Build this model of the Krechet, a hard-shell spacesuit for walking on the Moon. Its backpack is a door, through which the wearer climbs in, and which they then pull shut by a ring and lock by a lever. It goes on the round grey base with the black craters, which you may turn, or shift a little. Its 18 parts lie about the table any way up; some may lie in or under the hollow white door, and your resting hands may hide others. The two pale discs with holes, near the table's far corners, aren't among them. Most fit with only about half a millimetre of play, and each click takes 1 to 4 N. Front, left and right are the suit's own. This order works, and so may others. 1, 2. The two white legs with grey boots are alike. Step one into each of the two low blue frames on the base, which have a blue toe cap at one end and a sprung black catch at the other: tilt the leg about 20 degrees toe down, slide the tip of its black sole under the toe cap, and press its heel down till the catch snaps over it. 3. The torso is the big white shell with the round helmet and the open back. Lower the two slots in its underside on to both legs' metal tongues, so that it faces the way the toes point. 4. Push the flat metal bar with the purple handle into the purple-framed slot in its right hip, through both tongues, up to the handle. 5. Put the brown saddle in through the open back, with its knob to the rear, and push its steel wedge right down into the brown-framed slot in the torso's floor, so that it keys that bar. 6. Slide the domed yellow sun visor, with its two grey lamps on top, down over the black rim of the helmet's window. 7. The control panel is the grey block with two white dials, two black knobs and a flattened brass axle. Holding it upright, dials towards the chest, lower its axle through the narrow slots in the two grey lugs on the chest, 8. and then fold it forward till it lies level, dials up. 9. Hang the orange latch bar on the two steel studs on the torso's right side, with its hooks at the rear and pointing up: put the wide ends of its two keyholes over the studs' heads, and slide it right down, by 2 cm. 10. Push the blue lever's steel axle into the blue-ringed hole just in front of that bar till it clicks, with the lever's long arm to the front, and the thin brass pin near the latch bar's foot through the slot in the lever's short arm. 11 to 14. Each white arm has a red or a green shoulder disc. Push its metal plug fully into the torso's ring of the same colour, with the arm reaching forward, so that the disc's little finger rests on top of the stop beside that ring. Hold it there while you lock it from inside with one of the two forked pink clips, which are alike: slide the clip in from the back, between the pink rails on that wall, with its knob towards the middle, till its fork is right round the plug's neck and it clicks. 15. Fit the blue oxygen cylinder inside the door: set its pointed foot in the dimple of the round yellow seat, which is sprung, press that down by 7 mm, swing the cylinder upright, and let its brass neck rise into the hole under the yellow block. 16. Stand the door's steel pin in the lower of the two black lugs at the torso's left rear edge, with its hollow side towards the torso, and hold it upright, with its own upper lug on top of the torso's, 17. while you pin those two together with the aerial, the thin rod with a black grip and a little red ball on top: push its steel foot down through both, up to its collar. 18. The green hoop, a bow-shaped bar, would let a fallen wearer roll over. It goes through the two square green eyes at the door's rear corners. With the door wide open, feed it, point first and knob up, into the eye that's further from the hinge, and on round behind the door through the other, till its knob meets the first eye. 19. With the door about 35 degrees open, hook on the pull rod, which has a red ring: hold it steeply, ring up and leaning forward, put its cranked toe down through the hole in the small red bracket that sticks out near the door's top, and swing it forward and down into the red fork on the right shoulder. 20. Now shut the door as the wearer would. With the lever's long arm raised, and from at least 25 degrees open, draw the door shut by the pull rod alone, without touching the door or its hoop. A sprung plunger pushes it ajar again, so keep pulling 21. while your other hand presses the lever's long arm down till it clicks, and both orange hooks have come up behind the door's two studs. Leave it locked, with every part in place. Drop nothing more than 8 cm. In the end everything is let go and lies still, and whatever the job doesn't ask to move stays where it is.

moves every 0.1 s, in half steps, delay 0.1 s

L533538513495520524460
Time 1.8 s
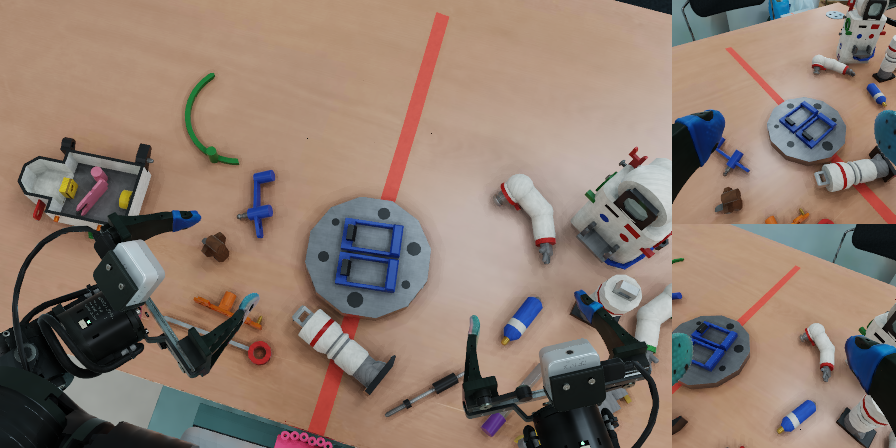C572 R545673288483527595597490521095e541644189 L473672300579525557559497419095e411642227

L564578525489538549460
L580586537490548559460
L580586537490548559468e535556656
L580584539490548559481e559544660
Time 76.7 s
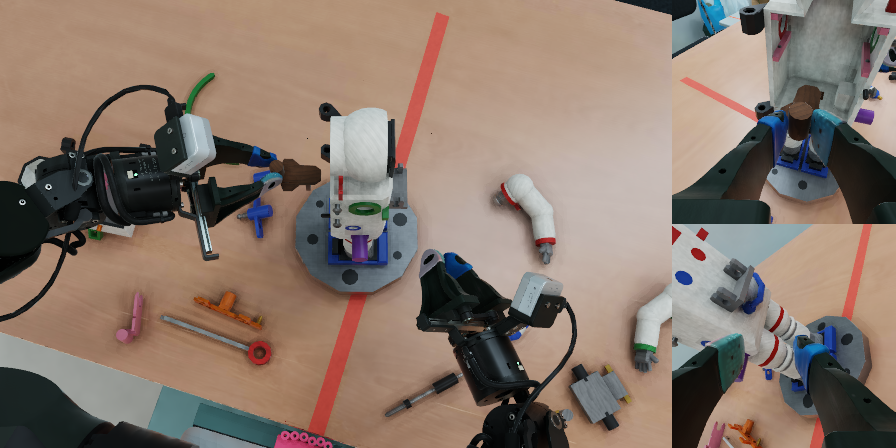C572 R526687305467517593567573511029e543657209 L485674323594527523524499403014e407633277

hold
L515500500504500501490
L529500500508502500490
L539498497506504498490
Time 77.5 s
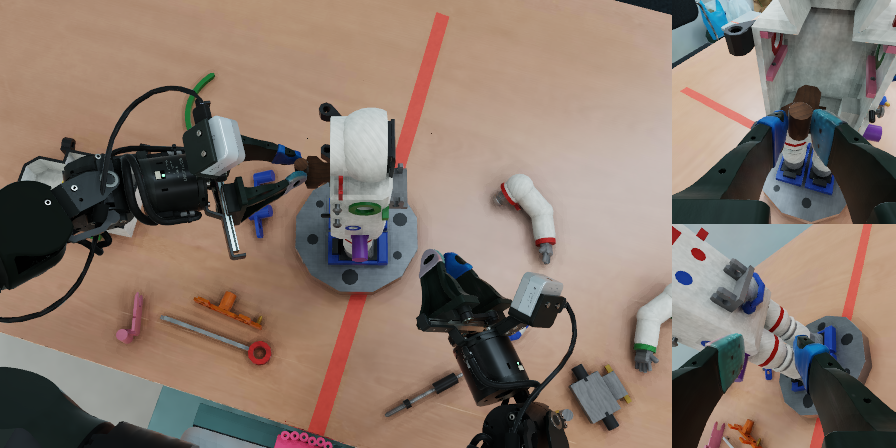C572 R526687305467517593567573511029e543657209 L492674324593526524524503403014e410636279

L538500495
L529504498
L522508498
L512514499
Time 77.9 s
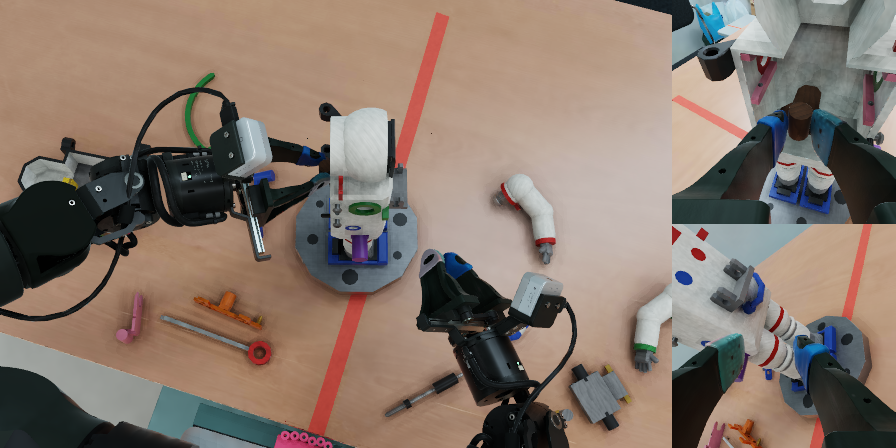C572 R526687305467517593567573511029e543657209 L498674324594525524524503403014e412639280

L507514496
L505510494
L505506494
L505504494
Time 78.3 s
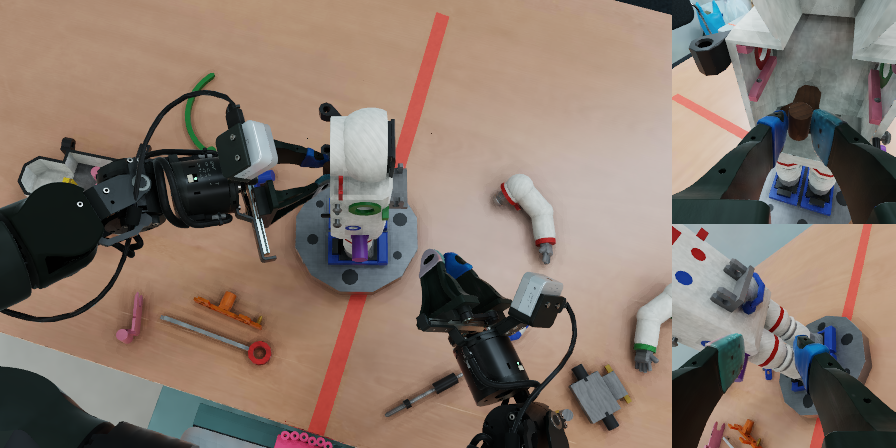C572 R526687305467517593567573511029e543657209 L499676324594526524524503403014e414640281

L505502496
L505502496
L505502496
L501502498
hold
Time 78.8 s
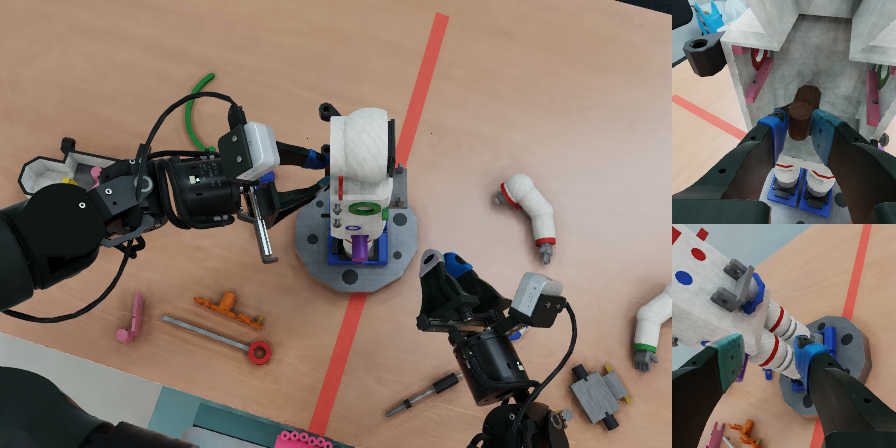C572 R526687305467517593567573511029e543657209 L499676324594525524524503403014e414640281

hold
hold
hold
L502500499
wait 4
L500502500
L499504498
L499506498
L499506498
L500506500
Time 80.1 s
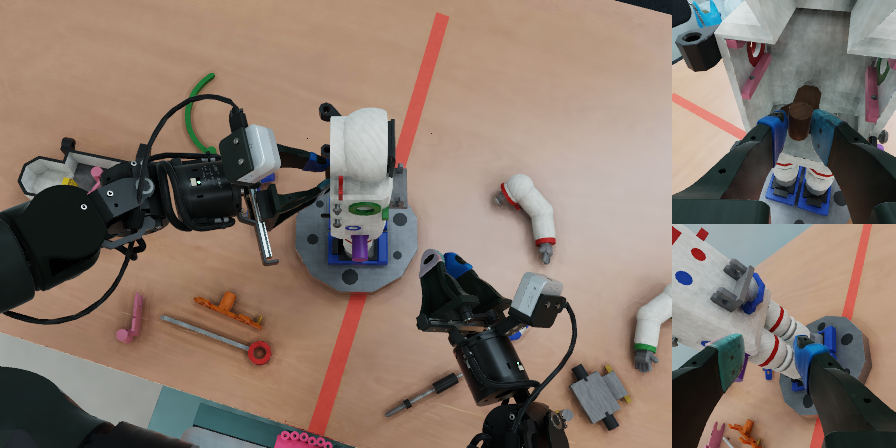C572 R526687305467517593567573511029e543657209 L499677323594526523523503403014e414640280

L500506500498500499490
L499506498
L501506498
L501504498
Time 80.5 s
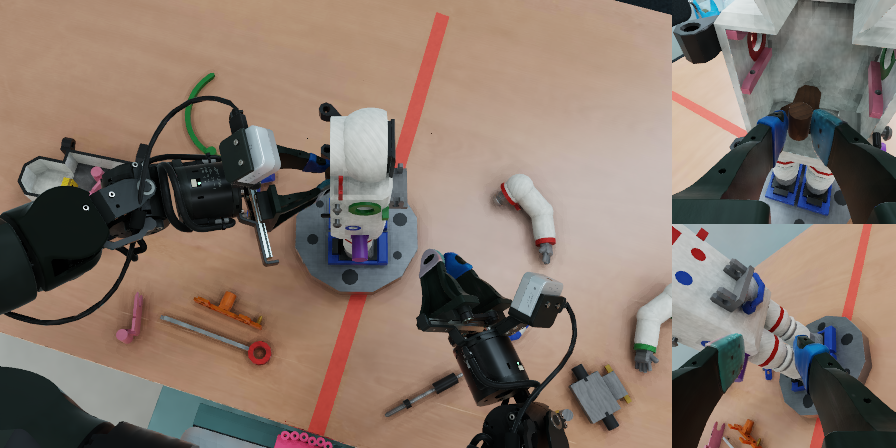C572 R526687305467517593567573511029e543657209 L499678323594526524524502403014e414641280

hold
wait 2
L499506498
L499510498
L501514498
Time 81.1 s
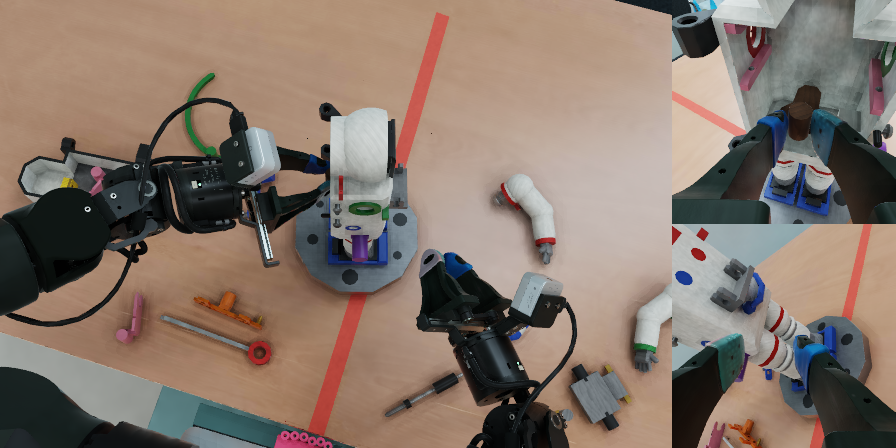C572 R526687305467517593567573511029e543657209 L499679323594525524524502403014e415641280

L501514498
L499514498
L499514498
L499514498
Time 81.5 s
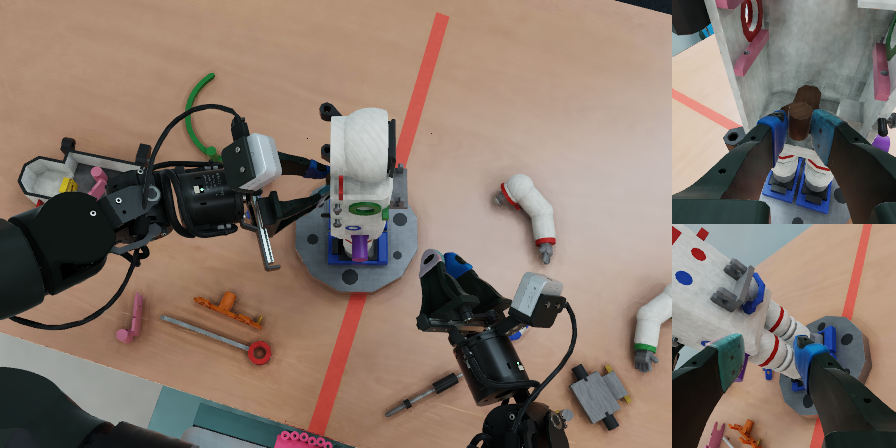C572 R526687305467517593567573511029e543657209 L500681323594525524524502403014e416642280

L499516498
L499512498
L498510501499502504490
L494514500500502506490
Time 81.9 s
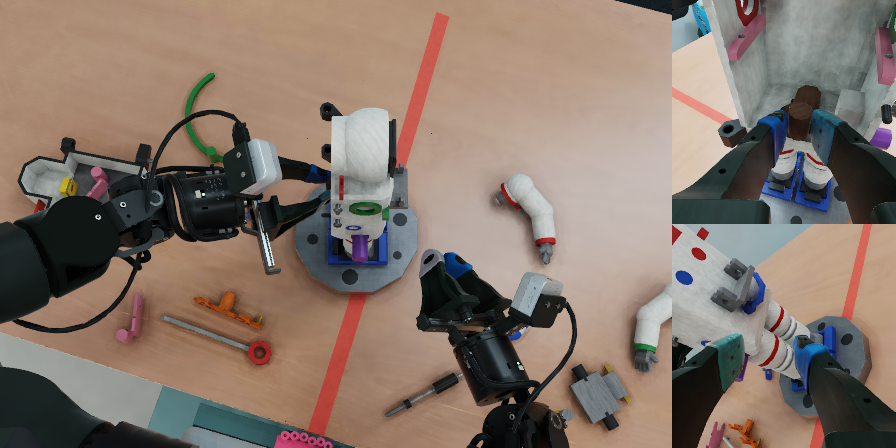C572 R526687305467517593567573511029e543657209 L500683323594525523524502403014e416643280

L494514500500500506490
L491518498500500508490
L491522496499500511490
L491524496500500513490
L491524496499500511490
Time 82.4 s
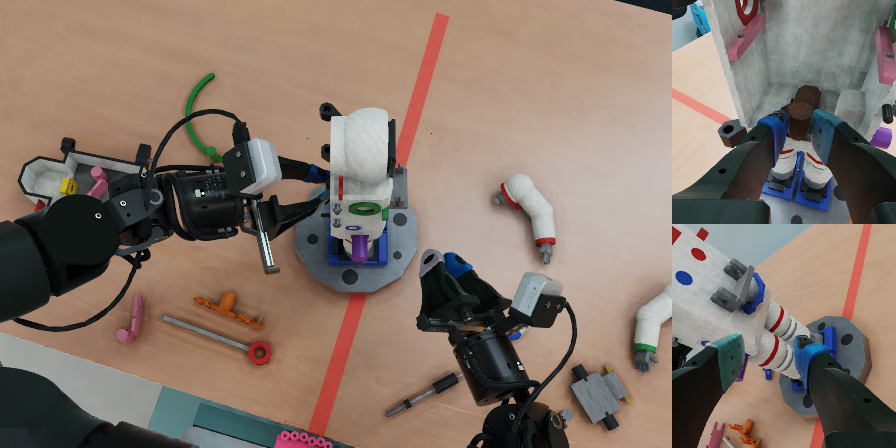C572 R526687305467517593567573511029e543657209 L500683323594525523523502403014e416643280

L491524496499500511490
L489524497499500511490
L489524497499500511490
L489524497499500511490
L491524496499500511490
L489524497499500511490
L489524497499500511490
L493514498500500506514
L498504499501500502514
R520514442494508485500 L466494491501500502511
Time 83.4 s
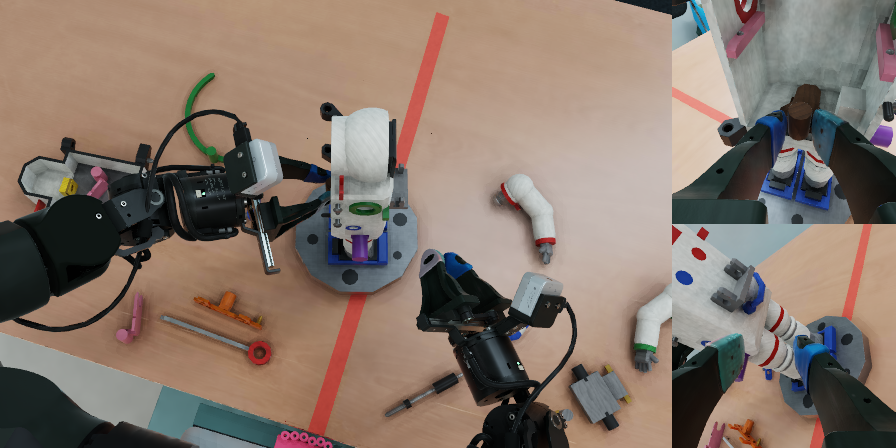C572 R526687305467517593567573511029e543656207 L499684322594526523523502403020e416642280

R540526382487516470500 L436480488
R547550349476520459500 L424484447500520492500
R546558351474522455500 L436486408499540482500
R548558357475526451500 L453498410497540482500
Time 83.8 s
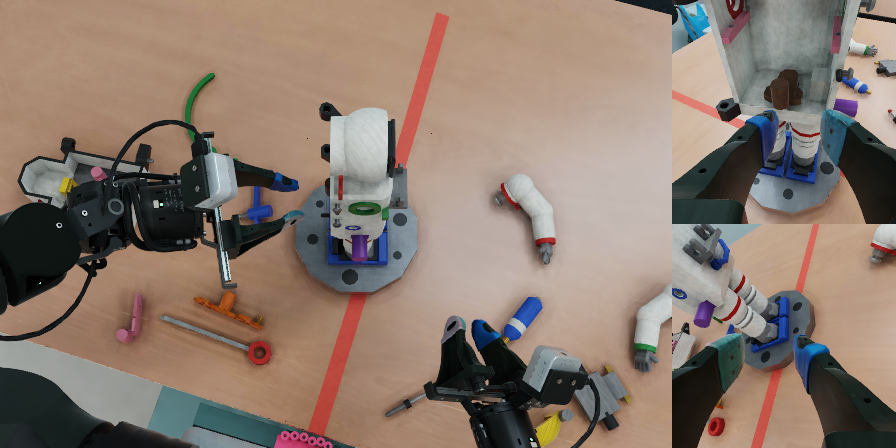C572 R534693285483530594583556497029e543647193 L490680315597520513513502401026e410638277

R549566354472528448500 L461506430497530488500
R553570360471530444500 L480504466498516494500
R557576360469532443500 L487504491
R543556410476524461500 L495500504
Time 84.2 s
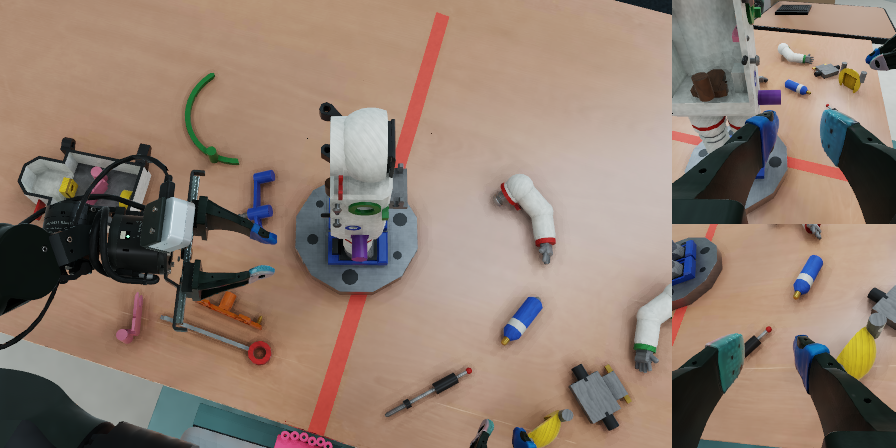C572 R547707256521547586595512471029e536638183 L484681303599512494494501400026e408637276

R527536459486514479500 L497500503
R514512492495506491500 L496500501
R506504500 L496500501
L497500503
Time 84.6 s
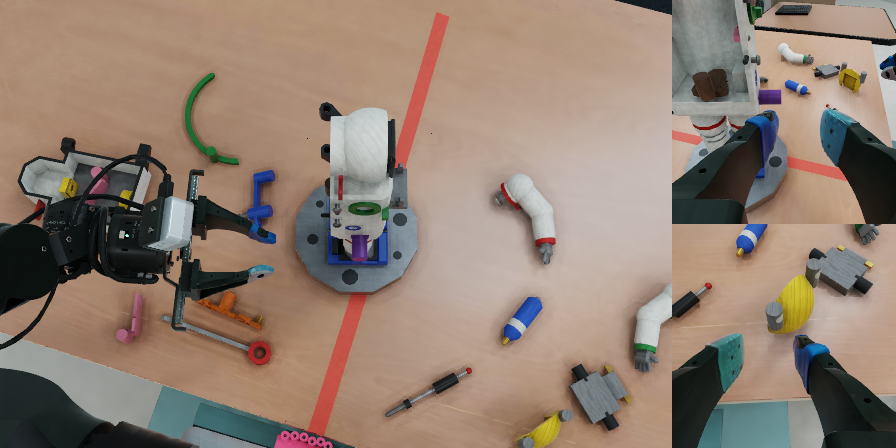C572 R550711250530550581594501465029e532638182 L484681303599513494494501400026e408637276

hold
hold
R506512513
R510524528
R511524536
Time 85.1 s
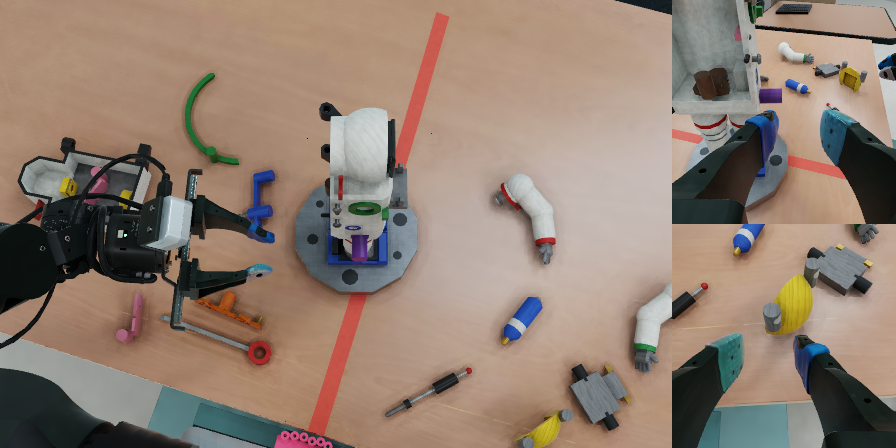C572 R552713253531550581593500464029e532640184 L484681303599513494494501400026e408636276

R508524535
R503518524
R498512515
R495508506499498502470
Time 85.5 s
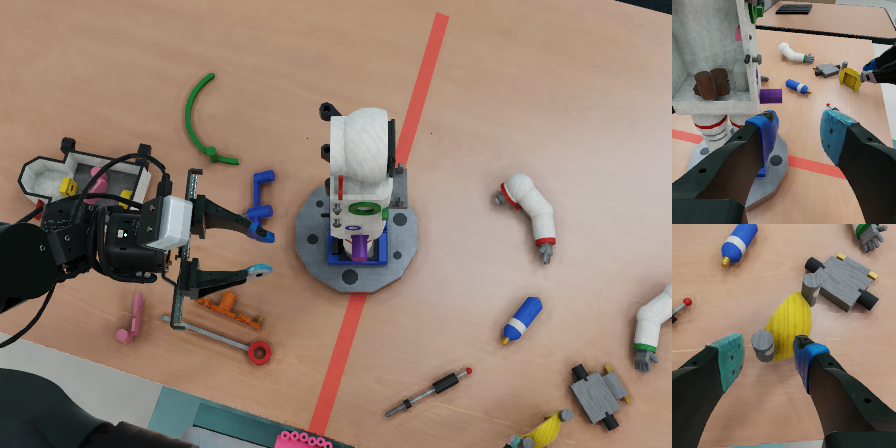C572 R554716258532549581593500463029e533645187 L484681303599513494494501400026e408636276

R494506502499498504470
R494504500499498502483
R494504500499498502488
R493504498499498502488
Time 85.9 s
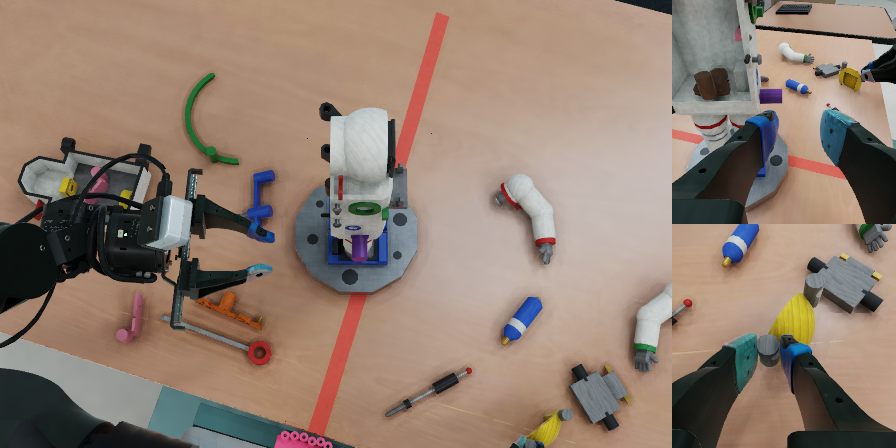C572 R554716258531550581593500464012e533645188 L484681303599513494494501400026e408636276

R493504498499498502488
R494502500
R493504498
R493504498
R496502499
R498502499
R498502499
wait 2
R494466502501502504490
R491430505504502505490
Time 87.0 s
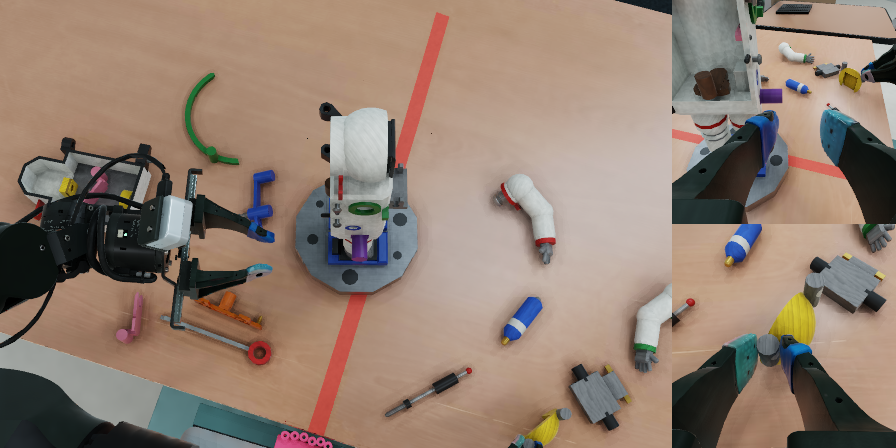C572 R553716258530551581593502464012e533644187 L484681303599513495494501400026e408636276

R496394545518500511490
R508378585528500517490
R507378617530490516490
R504390626527482513490
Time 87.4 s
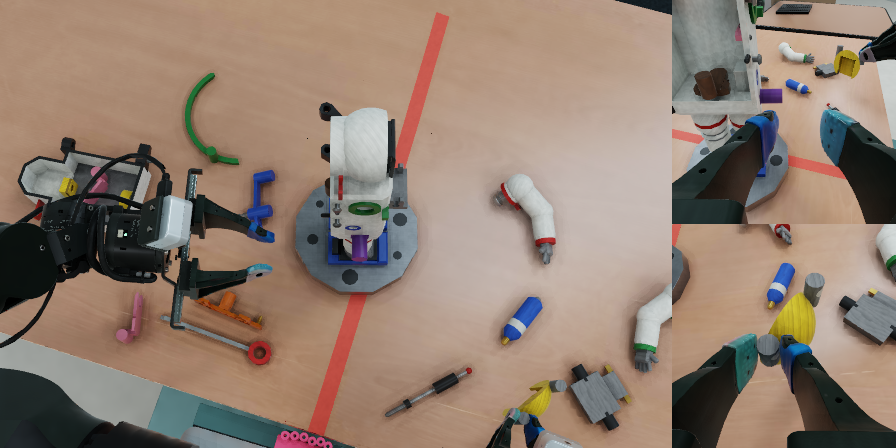C572 R548698270518548586593521469012e538640185 L484681303599513495494501400026e408636276

R499392632526476509490
R492390629525474507490
R481384620523468501490
R471382615522464498490
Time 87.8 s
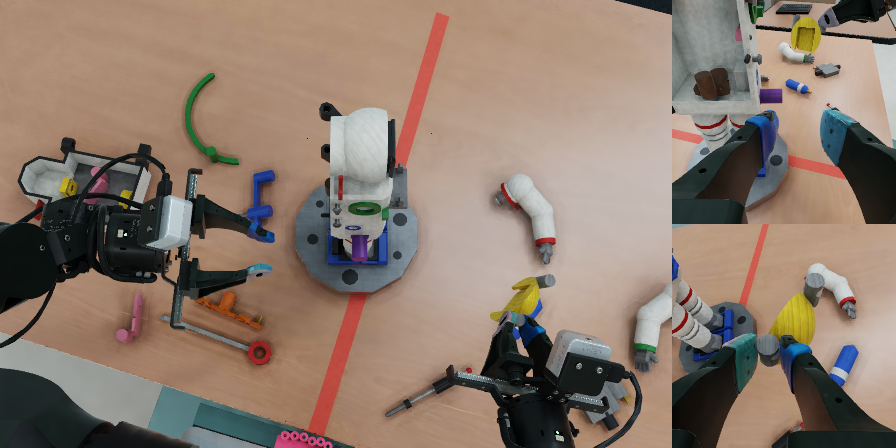C572 R544680293495539592595532492012e547645195 L484681303599513495494501400026e408636276

R459374604519460494490
R452372591516456491490
R445364575513452480490
R439362562508450471490
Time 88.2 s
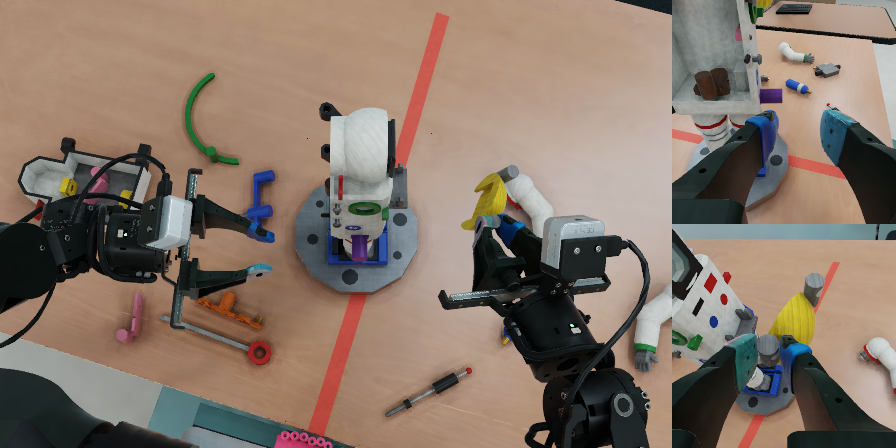C572 R532659310466537587593527525012e558647214 L484681303599513495494501400026e408636276

R426366540502452458490
R420376526500458450490
R432412518505476467490
R446444516509490487490
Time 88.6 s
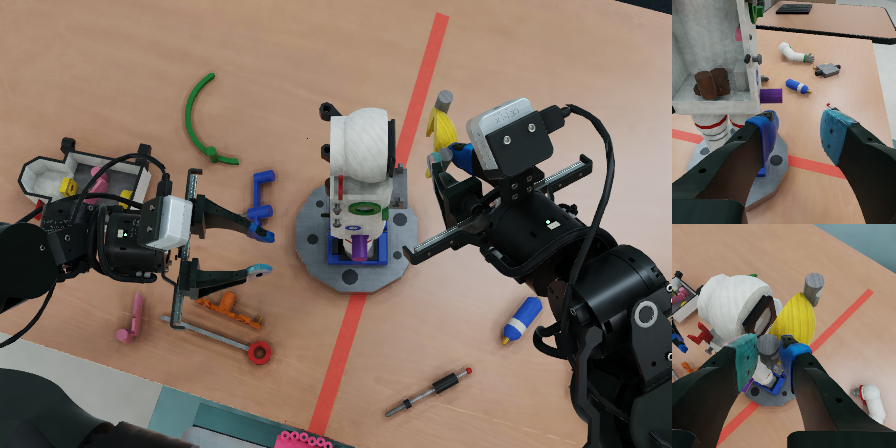C572 R520641315456551574587504549012e565644235 L484681303599513495494501400026e408636276

R473478508
R491484505
R502484506507504504490
R502484506507502504490
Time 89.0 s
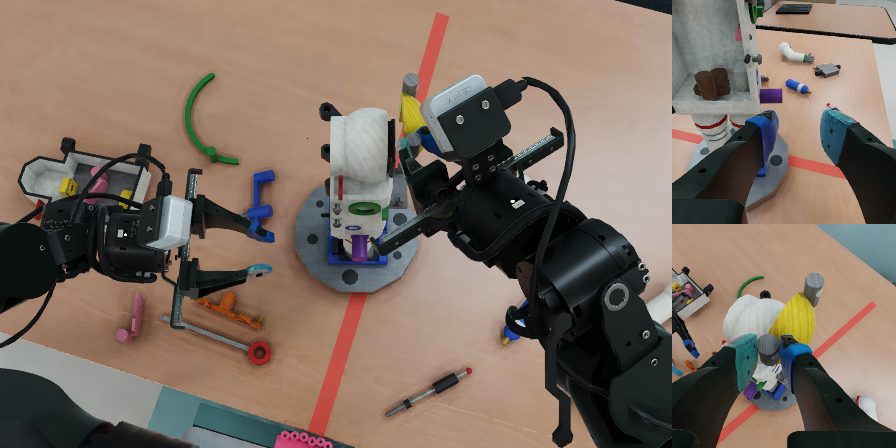C572 R514639315455553572585500553012e564643243 L484681303599513495494501400026e408636276

R502486506506504505490
R502486508506504505490
R501490504
R501492502
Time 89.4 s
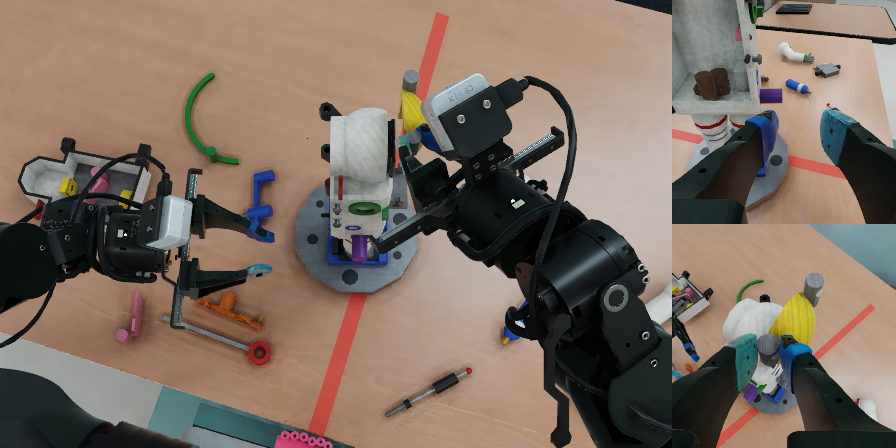C572 R514638316455551573585500552012e564643243 L484681303599513495494501400026e408636276

R501494502
R501496502
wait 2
R496504501
R492508502
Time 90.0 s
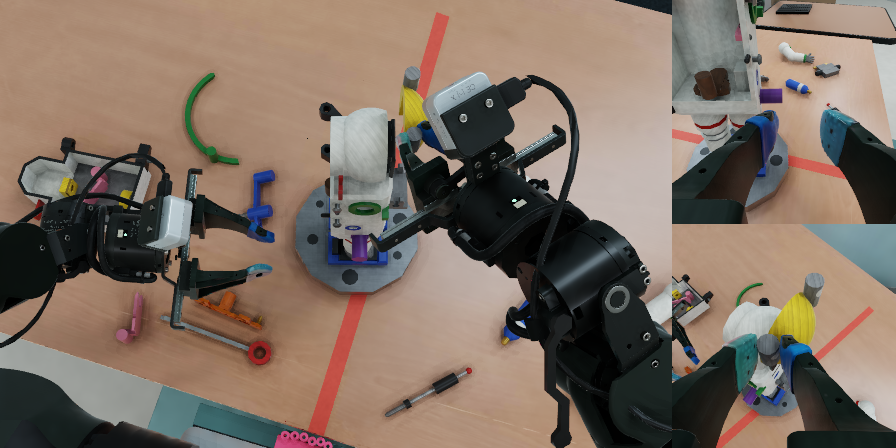C572 R514637316455550574586500552012e564643243 L484681303599513495494501400026e408636276

R489512499
R487516498
R487516498
R484516496
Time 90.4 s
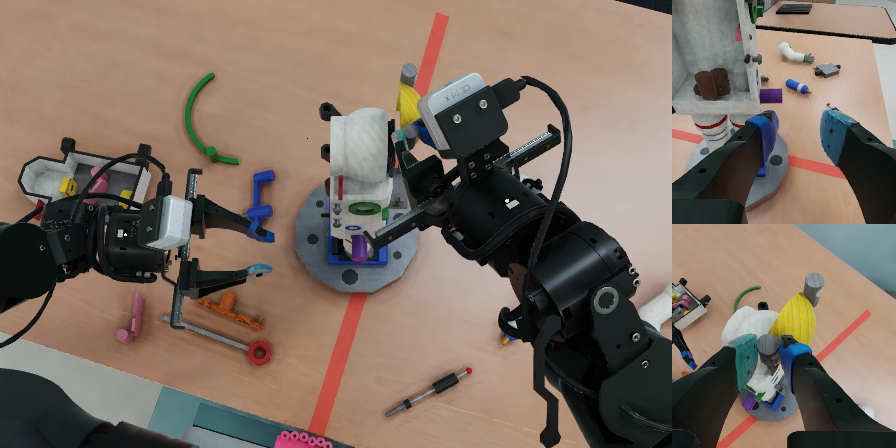C572 R513638317456549575586499551012e563644243 L484681303599513495494501400026e408636276

R489512497
R493508496
R498506499
R498506499
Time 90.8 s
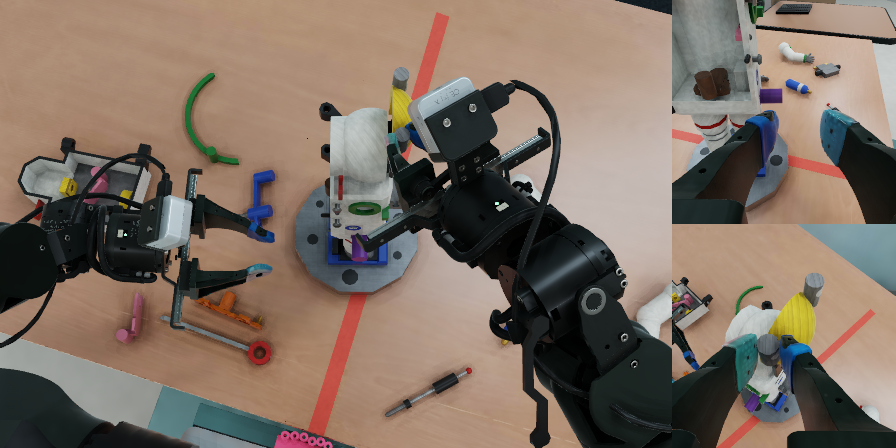C572 R512639317455549575586500551012e563644243 L484681303599513495494501400026e408636276

R498506499
R498506499
R498504499
hold
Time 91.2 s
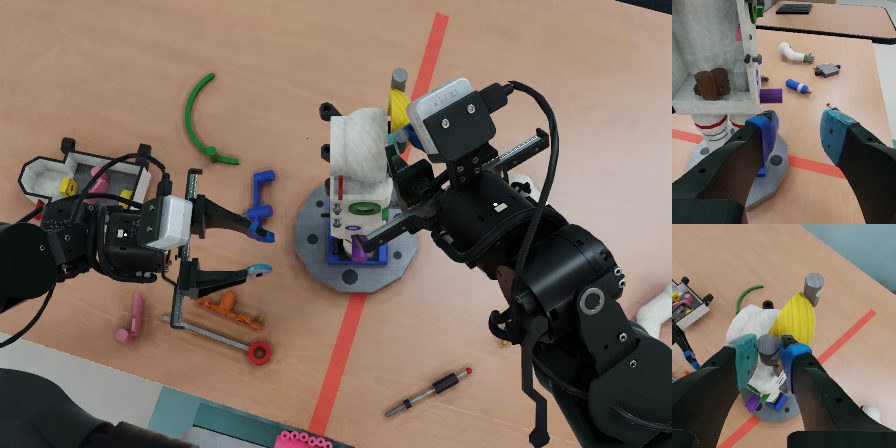C572 R512639317455549575586500552012e563644243 L484681303599513495494501400026e408636276

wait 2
R501502498
R501504498
R504506499
R504504501
R504504501
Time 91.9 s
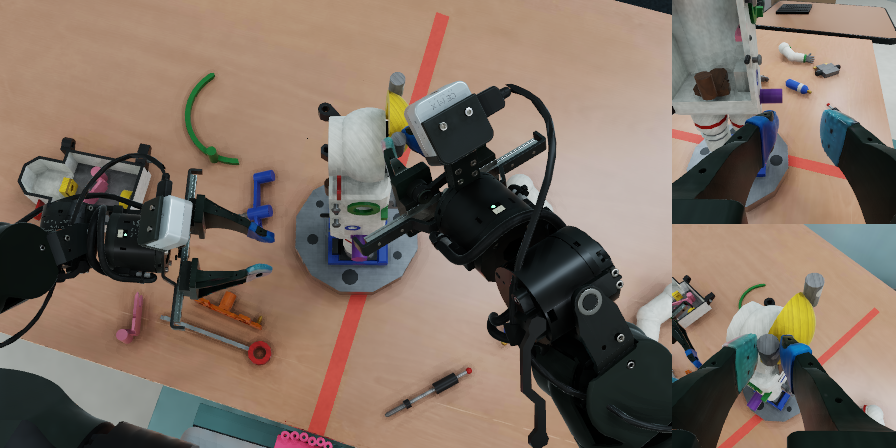C572 R511640316455550574585501552012e563645243 L484681303599513495494501400026e408636276

R504504501
R504504501
R504506501
R504510499
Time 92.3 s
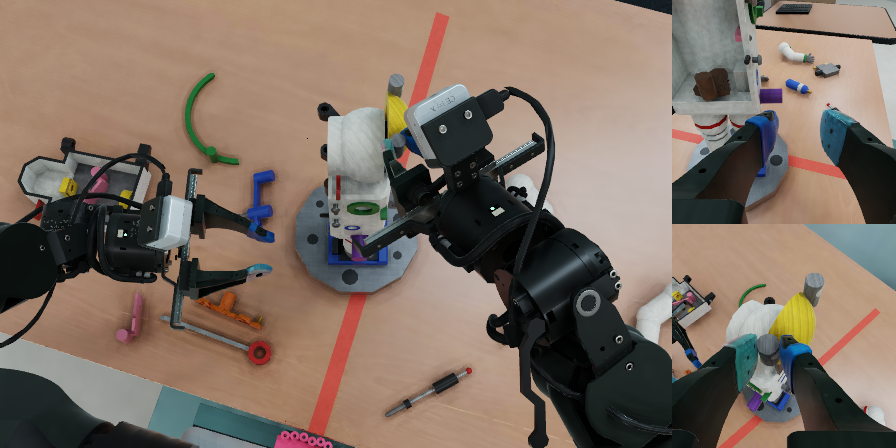C572 R511641316454549574585500552012e562645242 L484681303599513495494501400026e408636276

R504516499
R502518499
R502518499
R504516501
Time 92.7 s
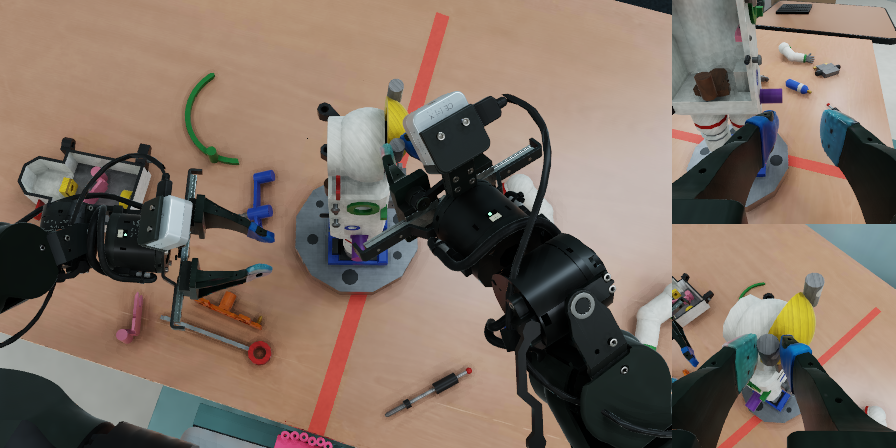C572 R511644316454549574585500552012e562646240 L484681303599513495494501400026e408636276

R504518501
R504518501
R502518499
R504516499
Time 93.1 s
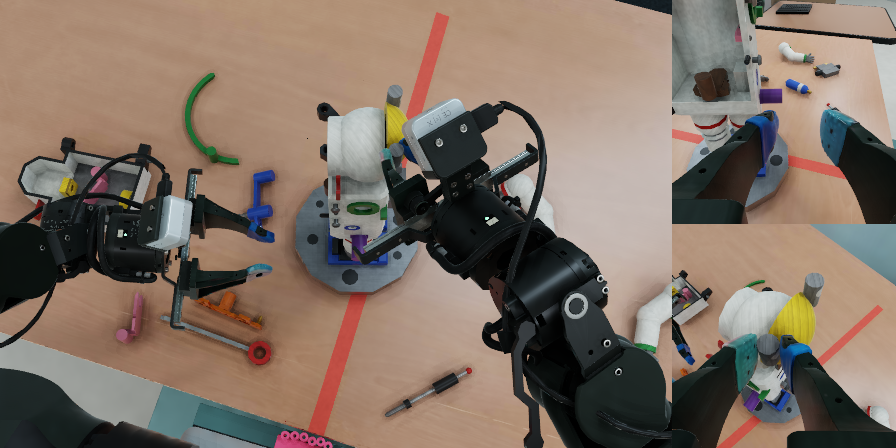C572 R511646316454549574585500552012e562647239 L484681303599513495494501400026e408636276

R504518499
R504520499
R504518499
R503518497497500497490
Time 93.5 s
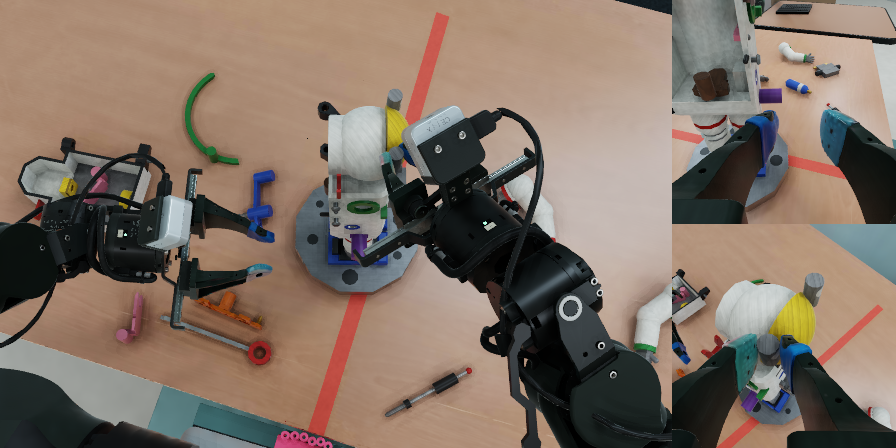C572 R512648317454547575585500552012e562647237 L484681303599513495494501400026e408636276

R505520494494500495490
R500500500500500500490
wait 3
R502508499497500497490
R502512499495498497490
R504518499494498495490
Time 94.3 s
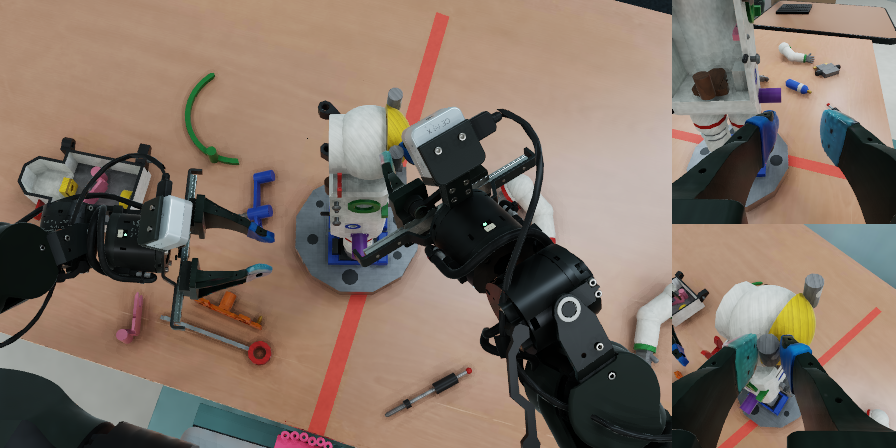C572 R512648317455547576585499552012e562647237 L484681303599513495494501400026e408636276

R506522498494500495490
R505526494491500496490
R500500500500500500490
hold
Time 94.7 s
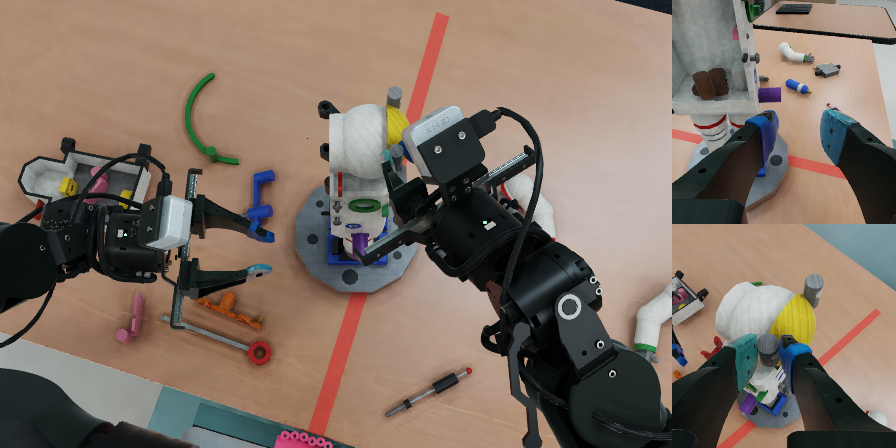C572 R512648317454547576585498552012e562647237 L484681303599513495494501400026e408636276

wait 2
R504500501
R504498501498498499490
R504500501
R502500501498500501490
R501504502
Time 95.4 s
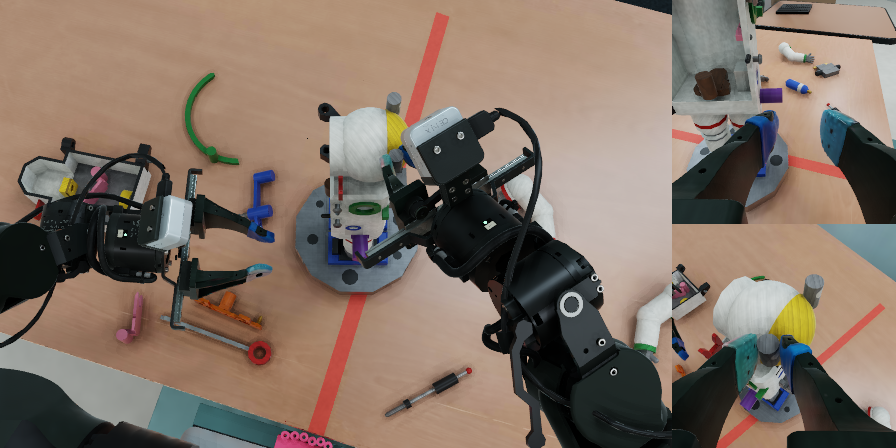C572 R512649317454549574585499553012e562647237 L484681303599513495494501400026e408636276

R502508501
R502506501
R502508499498500501490
R504510499498500499490
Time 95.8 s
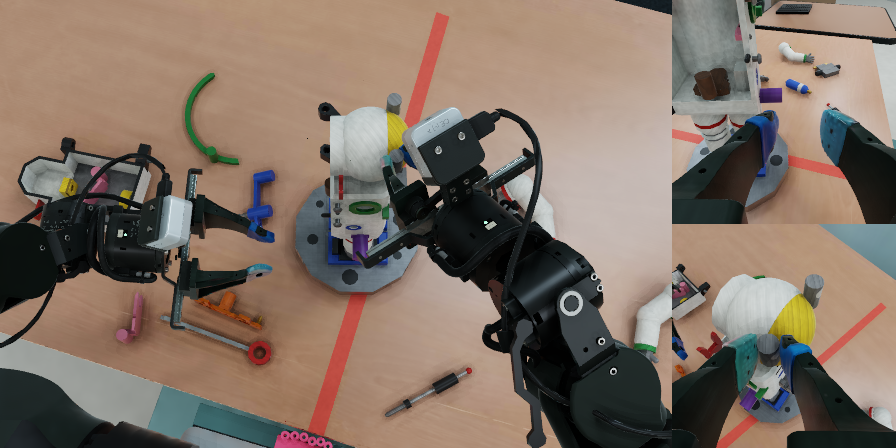C572 R512650317453549574585500553012e562647237 L484681303599513495494501400026e408636276

R504510499
R505514496495502497490
R505520494491502496490
R504520493491500496490
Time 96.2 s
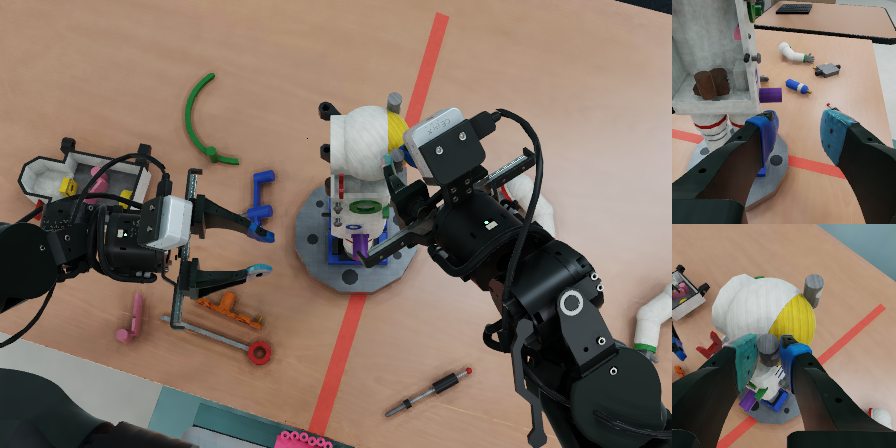C572 R512650317453549574585500553012e562647237 L484681303599513495494501400026e408636276

R504520493491500496490
R504520493493500496490
R504520493493500496490
R504520493491500496490
R504520493491500496490
R504520493493500496490
R505518494493500496490
R504518493491500498490
R503512497495500497514
R504506499498500499514
R526496482498500499511 L490524501483484528510
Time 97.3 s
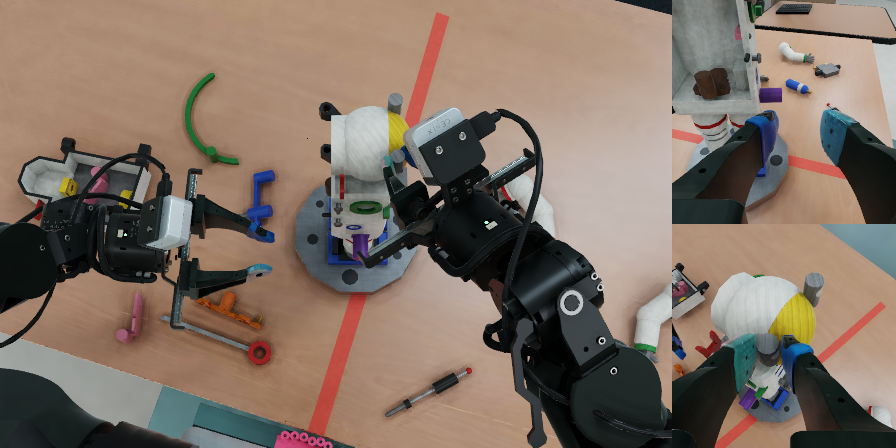C572 R512651317454550573585500553019e562647236 L484681303599513495494501400026e407636276

R549480467 L480548504466468556510
R546502459490506509500 L477554492458466564506
R525530457475508520500 L483550491458468562500
R506572448451508533500 L483548492458468564500
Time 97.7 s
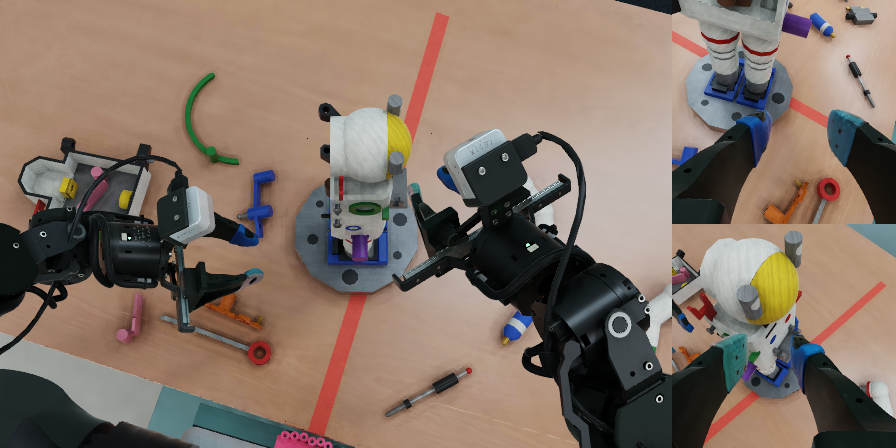C572 R519653310452554570585508552024e566644229 L479691304586550508521479404035e404631274

R503594445439512541500 L483546499460466564500
R502610443431514543500 L485546498460466562500
R500610444431514543500 L489546497460466562500e543552525
R498586457447512534500e462538484 L490546501460466562500e561562530
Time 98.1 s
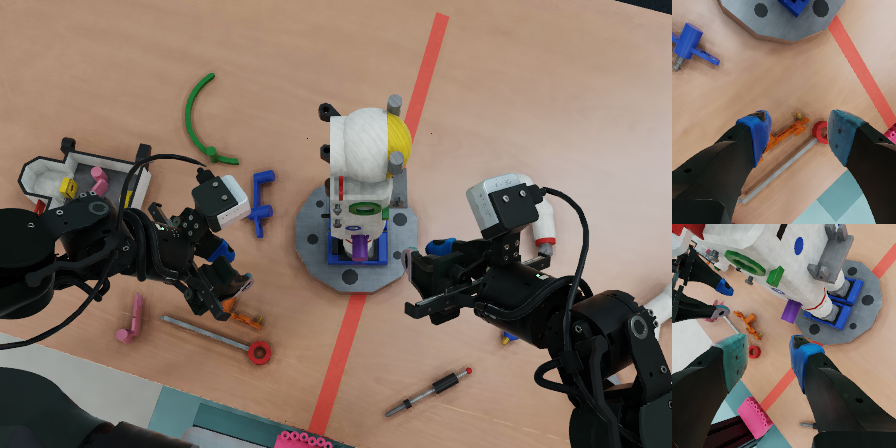C572 R519674297437564545578555530024e564646222 L472704303544590503560473425035e409634278

R496564466461508524500e457542490 L490548503457462560500
R499524490483506513500 L486550502458462562500
R505504503497504505500 L483550505459462566500
R502496506 L487540504470472553500
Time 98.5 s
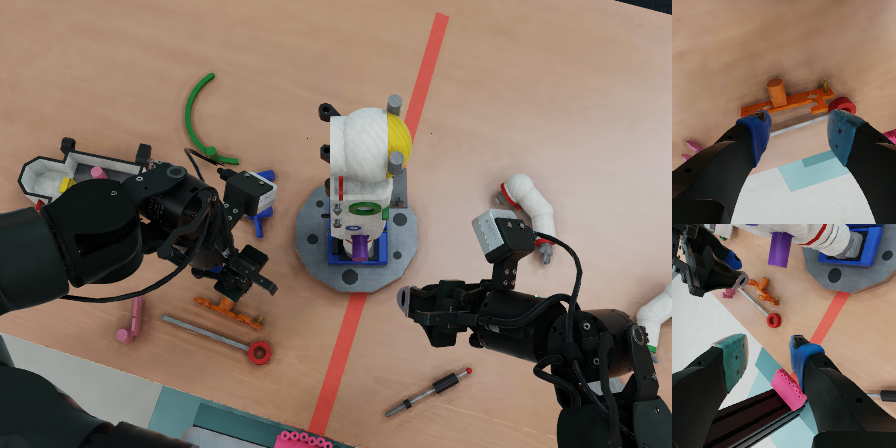C572 R518682292432564535572567517024e559650220 L468712303507598482584485449035e421643284

R502496506e473522500 L492528507480480537500
R502496506e473522500 L494514502489490518500
R500494506 L499506502497496505500
R503498503
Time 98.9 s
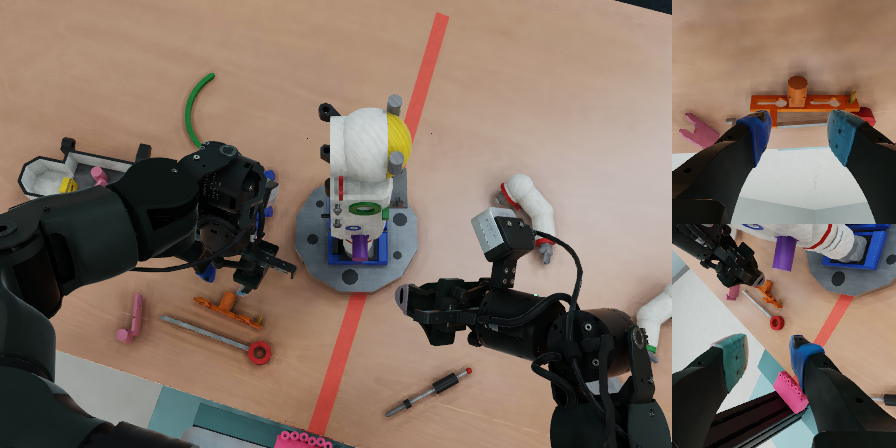C572 R517682293431563536571568517024e556652220 L466717303489595470592498461035e433646289

hold
hold
hold
hold
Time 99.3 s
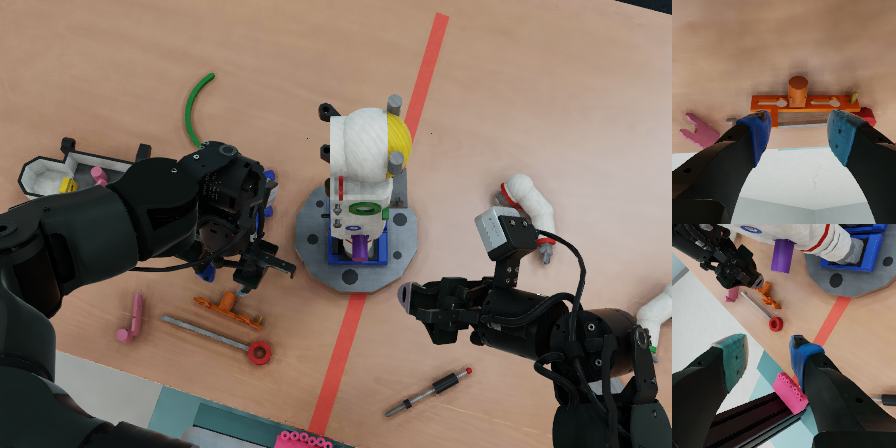C572 R518682293431563536571568517024e556652220 L466717303489595470592498461035e433646289

hold
hold
hold
L500520494502502499500
L499540488503504497500
